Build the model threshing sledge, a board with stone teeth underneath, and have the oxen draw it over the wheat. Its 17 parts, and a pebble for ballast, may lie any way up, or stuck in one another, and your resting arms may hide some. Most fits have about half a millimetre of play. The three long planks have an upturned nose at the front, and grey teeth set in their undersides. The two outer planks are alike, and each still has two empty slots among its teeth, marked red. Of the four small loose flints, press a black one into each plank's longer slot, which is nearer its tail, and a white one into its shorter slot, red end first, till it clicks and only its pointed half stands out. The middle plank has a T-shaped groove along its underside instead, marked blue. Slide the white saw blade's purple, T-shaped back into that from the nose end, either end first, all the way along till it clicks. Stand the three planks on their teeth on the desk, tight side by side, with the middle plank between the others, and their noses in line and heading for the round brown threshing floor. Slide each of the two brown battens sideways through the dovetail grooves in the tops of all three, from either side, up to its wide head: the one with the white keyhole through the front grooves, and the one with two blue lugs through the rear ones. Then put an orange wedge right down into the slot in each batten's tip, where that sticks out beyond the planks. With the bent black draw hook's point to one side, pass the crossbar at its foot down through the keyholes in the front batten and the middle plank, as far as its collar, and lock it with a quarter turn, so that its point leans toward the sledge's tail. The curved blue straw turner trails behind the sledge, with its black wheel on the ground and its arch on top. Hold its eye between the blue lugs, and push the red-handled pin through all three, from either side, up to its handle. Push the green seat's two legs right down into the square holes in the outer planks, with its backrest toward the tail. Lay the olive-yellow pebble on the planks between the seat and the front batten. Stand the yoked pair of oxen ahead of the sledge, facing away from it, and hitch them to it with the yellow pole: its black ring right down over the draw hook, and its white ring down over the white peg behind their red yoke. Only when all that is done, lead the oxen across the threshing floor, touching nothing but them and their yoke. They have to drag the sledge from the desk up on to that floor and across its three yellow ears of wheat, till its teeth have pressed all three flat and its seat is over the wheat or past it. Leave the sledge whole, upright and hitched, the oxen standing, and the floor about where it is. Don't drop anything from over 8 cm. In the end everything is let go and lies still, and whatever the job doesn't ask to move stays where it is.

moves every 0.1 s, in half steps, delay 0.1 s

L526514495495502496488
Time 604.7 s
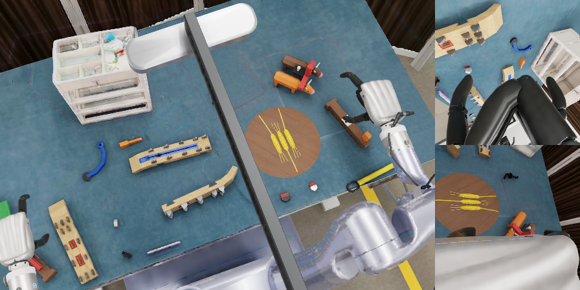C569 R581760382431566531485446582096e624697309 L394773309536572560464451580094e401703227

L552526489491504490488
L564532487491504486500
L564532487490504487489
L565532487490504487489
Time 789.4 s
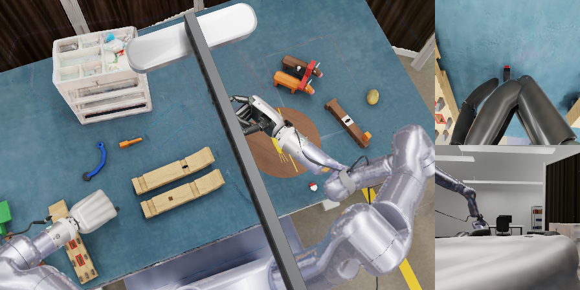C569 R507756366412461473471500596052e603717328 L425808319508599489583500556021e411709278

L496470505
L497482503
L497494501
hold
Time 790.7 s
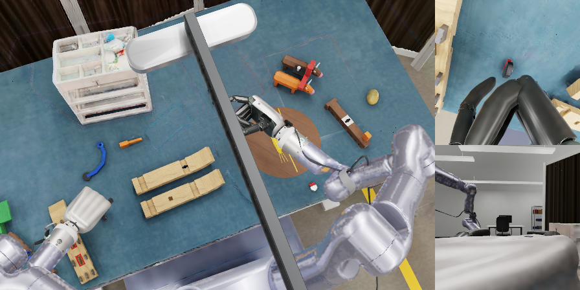C569 R507756366412461473471500596052e603717328 L423804318523597494549493587031e408703276

L497498497498464488507
L497498497498464488506
L494500498497464490507
L497500497498464488506
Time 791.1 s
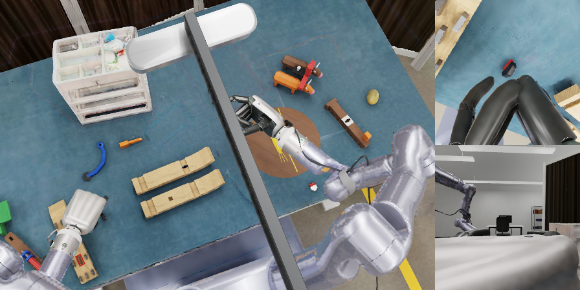C569 R507756366412461473471500596052e603717328 L423804318531595499528492596034e407704273

L495498496497464490507
L497498497497464490506
L499498497500464489507
L499498497500464489506
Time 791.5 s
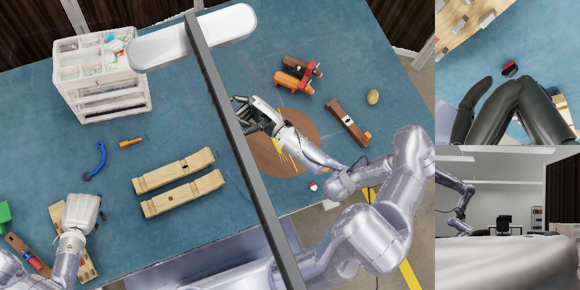C569 R507756366412461473471500596052e603717328 L422803317536593507502492600039e406705271

L500500496498464488507
L501500498498464488506
L499500497498464488506
L501498498498464488505
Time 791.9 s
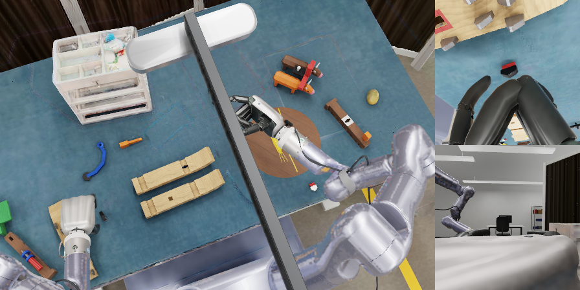C569 R507756366412461473471500596053e603717328 L421803317540590515476494597044e406708270

L499498497497464490500
L501500496498464488500e503522488
L500500496500464489500e503524486
L500500496500464489500
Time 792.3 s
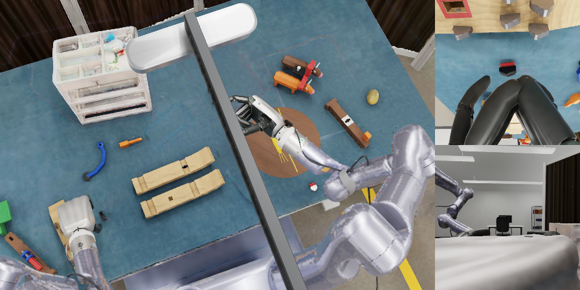C569 R507756366412461473471500596053e603717328 L421803316541588525451498587044e407711269

L501500498499480493500
L503502499499494497500
hold
hold
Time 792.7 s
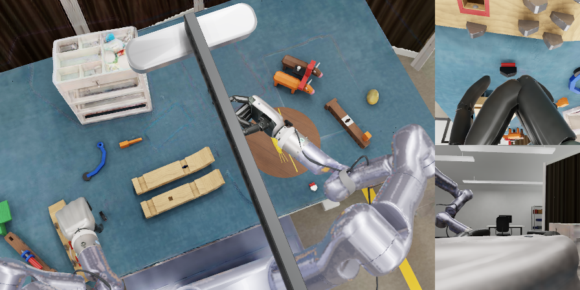C569 R507756366412461473471500596053e603717328 L421803316541587528444500583044e408713268

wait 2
L504512506
L510522508
L516524509500502500500
L514520508
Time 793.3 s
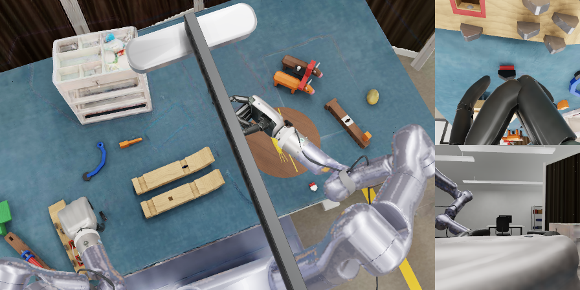C569 R507756366412461473471500596053e603717328 L422806317541587528443500582044e409716269

L509512504
L507510503
L507510505
L509512506
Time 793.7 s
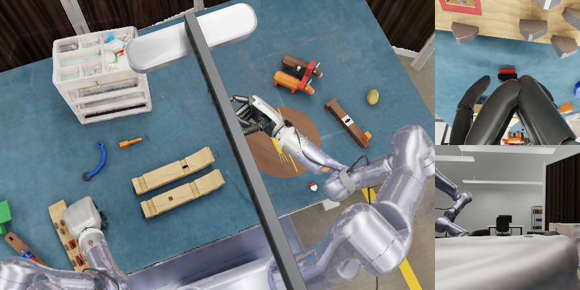C569 R507756366412461473471500596053e603717328 L423809318541587528444499583044e411718269

L507510503
L504506501
hold
L502502501500502500483
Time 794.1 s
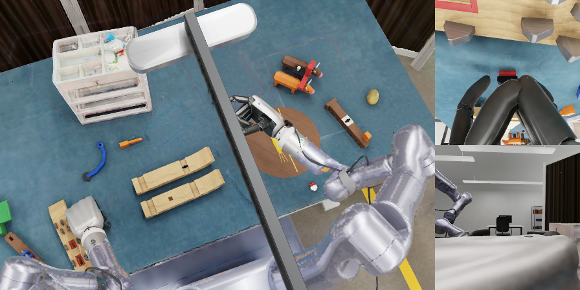C569 R507756366412461473471500596053e603717328 L424810318541587528444499583045e411719270

L502502501500502500483
L504504501500500500483
L504504501501500498491
L502500501501500498476
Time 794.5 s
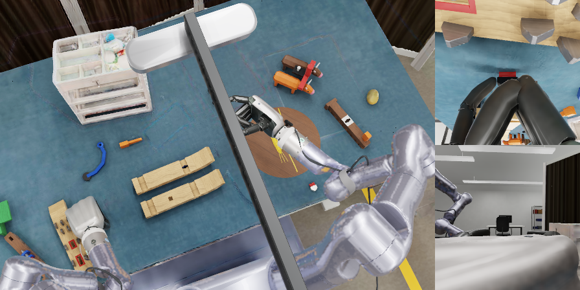C569 R507756366412461473471500596053e603717328 L424811319541587528444499583025e412720270

L500498500500502500479
L499498497500500500479
L499500497500500500479
L500500500
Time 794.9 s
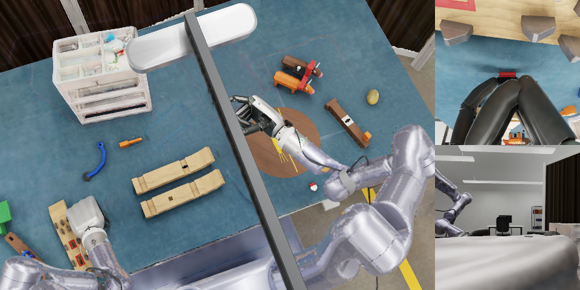C569 R507756366412461473471500596053e603717328 L425810319541586528444500583025e411719270

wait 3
L498470499
L499442497
L483428472509502506490
L472432441515504510490
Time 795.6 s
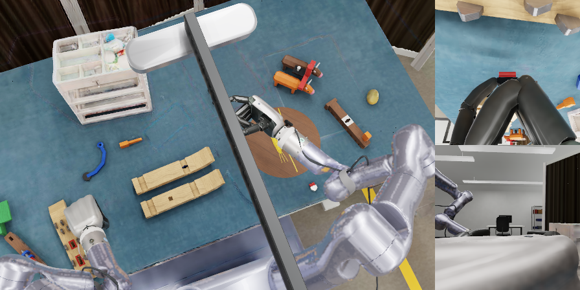C569 R507756366412461473471500596053e603717328 L425801317541586530446497584025e409716267

L467460422515504510490
L471480428515504510490
L473490429515504510490
L484494453510502506490
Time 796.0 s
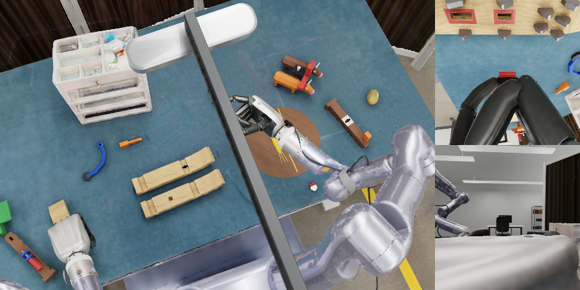C569 R507756366412461473471500596053e603717328 L418794302536585539449483584025e406717257

L487506456509502506490
L487512456510504506490e504522437
L485516451508502507490e506520431
L488514461507502505490
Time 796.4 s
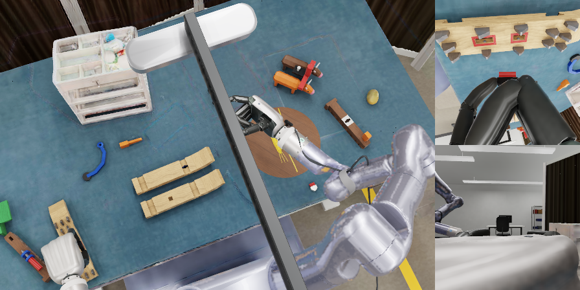C569 R507756366412461473471500596053e603717328 L415796294532584544452474584025e406721247

L491510468507502503490
L495506481
L498510488
L500514496e505506476
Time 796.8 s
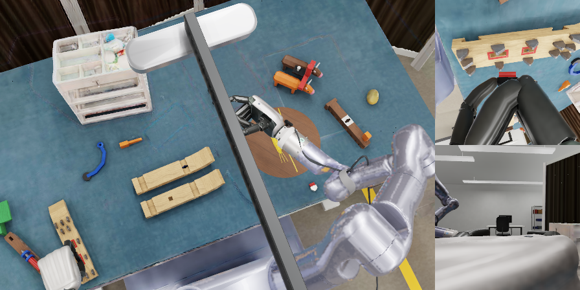C569 R507756366412461473471500596053e603717328 L414798290531583547453471583025e408724240

L500518496e506506474
L498516495
L498514495502500501490
L501514496
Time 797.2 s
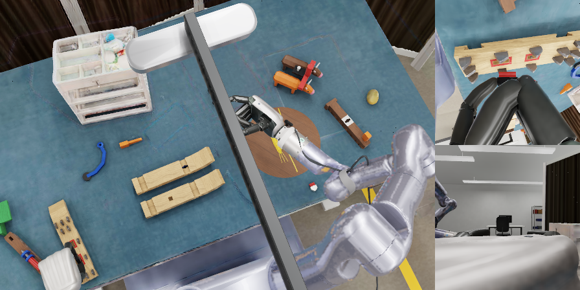C569 R507756366412461473471500596053e603717328 L413801289531583547453470583025e409725238

L503512499
L503506499
hold
hold
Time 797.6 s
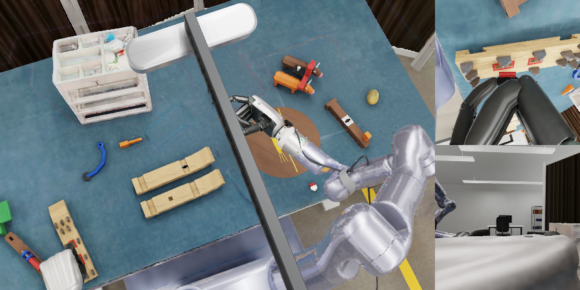C569 R507756366412461473471500596053e603717328 L413802289531583547453470583025e410726237

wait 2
L500506500
L500512500
L500512500
L500510500
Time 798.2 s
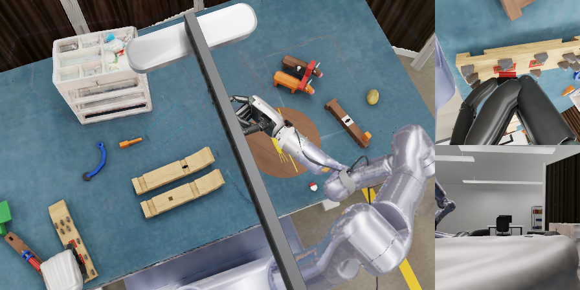C569 R507756366412461473471500596053e603717328 L413804289531583547453470583025e410727237

L501506498
L501504496
L503502497
L504500495
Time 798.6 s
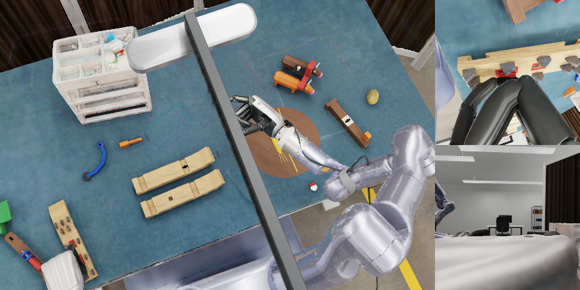C569 R507756366412461473471500596053e603717328 L414805288531582547453470583025e410726238

L503502499490502494490
L500502500478502489490
L497504503475502488490
L497504503474500485490
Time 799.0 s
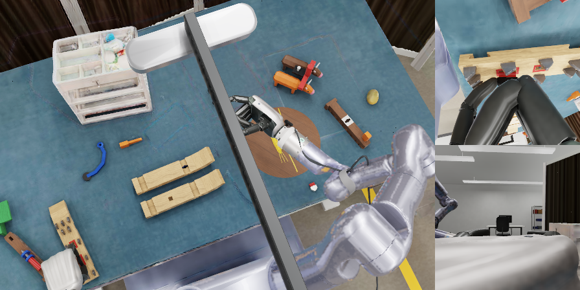C569 R507756366412461473471500596053e603717328 L414805288537585538452482586025e407722241

L497502501484496491490
L497498503496492499490
L499500502500490500490
L500500500501490498490
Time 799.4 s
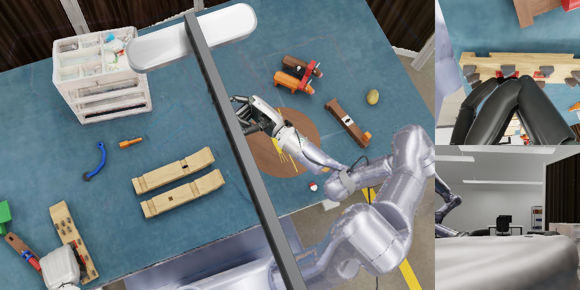C569 R507756366412461473471500596053e603717328 L413806289538586533448490585025e404718244

L500502500501500498490
L500502500500510500490
L500502500499514502490
L498502499499514502490
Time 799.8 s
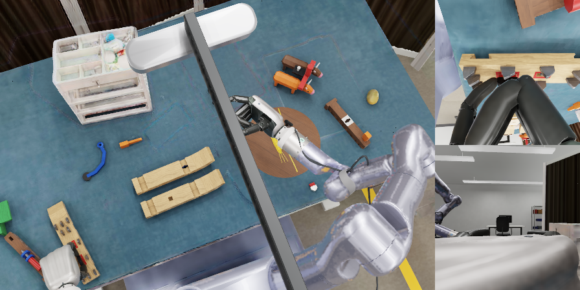C569 R507756366412461473471500596053e603717328 L414806289540586533450490586025e404717244

L498502499497516503490
L498502499497516503490
L498502499500500500490
L499504497500486500490
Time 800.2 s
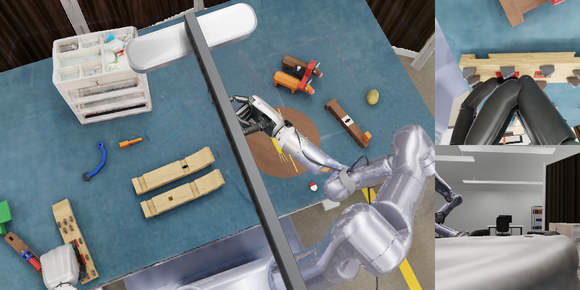C569 R507756366412461473471500596053e603717328 L413806289541586529457490590025e404716245

L501504498500488500490
hold
hold
hold
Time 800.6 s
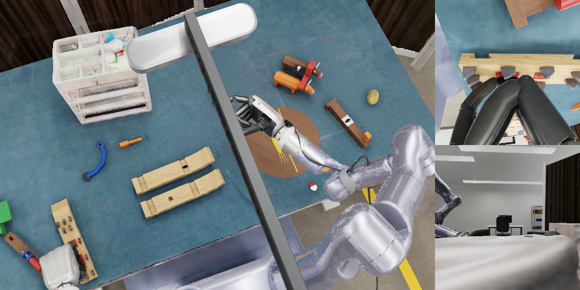C569 R507756366412461473471500596053e603717328 L413806289539586532452489587025e404718244

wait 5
L501504498
L501506498
L501508498
L501510498
L501508498
L501504498
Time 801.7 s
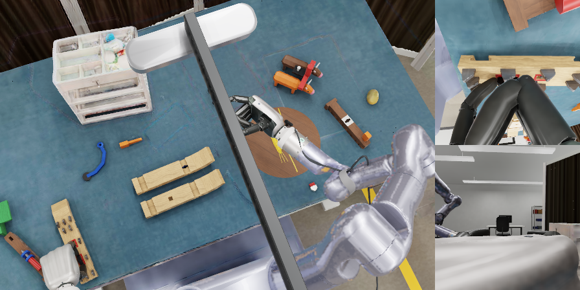C569 R507756366412461473471500596053e603717328 L413807289539586532452489587025e405718244

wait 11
L501504498
L501506498
L501506498
L501506498
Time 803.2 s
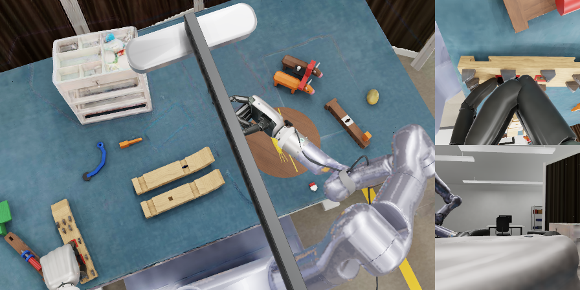C569 R507756366412461473471500596053e603717328 L413807289539586533452489587025e405718244

L501504498
L503504497
L501506496
L501506498
L503504499
L501504496
L501506496
L501506498
L501504496
L503504497
L501504496
L503504497498500499514
L503502497
L501502496498500499509
hold
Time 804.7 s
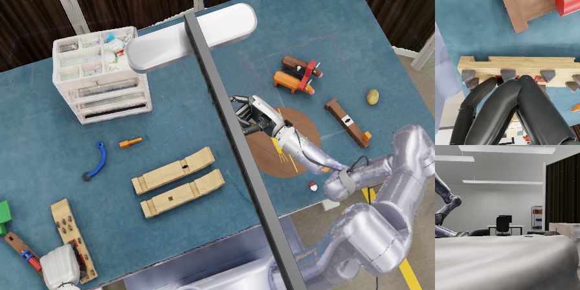C569 R507756366412461473471500596053e603717328 L413807289539586533452489587028e405718244

hold
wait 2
L503502499498500499508
L501500498498500499508
L501502498498500499506
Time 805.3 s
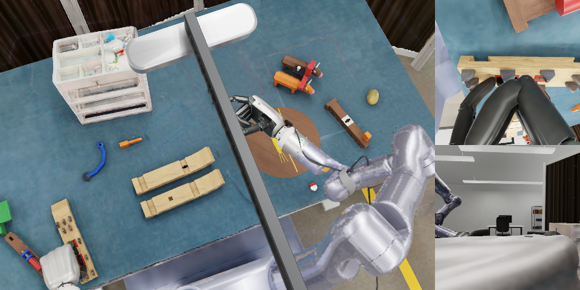C569 R507756366412461473471500596053e603717328 L413807289539586532452490587031e404718244

hold
L496492494
L491480490
L487472490
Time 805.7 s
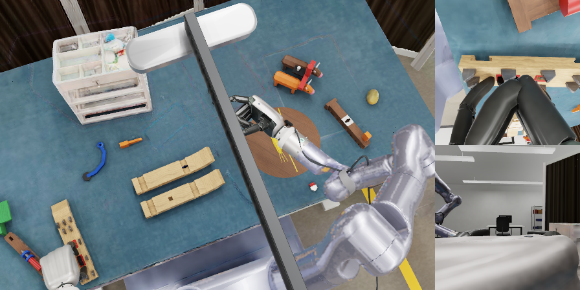C569 R507756366412461473471500596053e603717328 L413806287541586530451492587033e404716244

L482466497
L487476501
L491486505
L497492507
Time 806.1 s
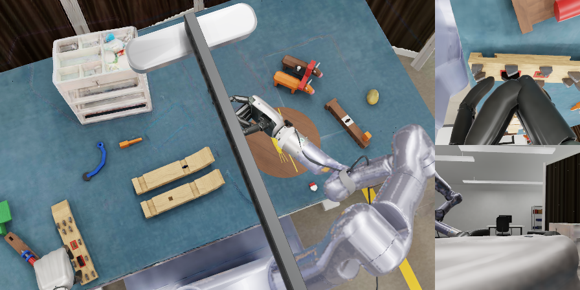C569 R507756366412461473471500596053e603717328 L411803286540586530451492587033e402713244

L495492507
L495492507
L495492507
L495492507
L495492507
L498494506
L499498504
